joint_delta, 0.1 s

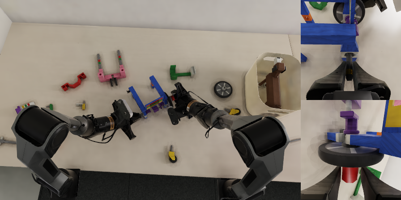R joints 27 108 -38 -15 -24 -82, 355 -88 41, 60 42 -68, 56 39 73, 31. L joints -30 107 -23 39 -42 -9, 256 66 38, 41 -66 -63, -85 -53 0, 10. Camera -3 0 878, 37 2 -93, 6 -100 0

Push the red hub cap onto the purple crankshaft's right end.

R504498501496501502499 L500500500500500500490
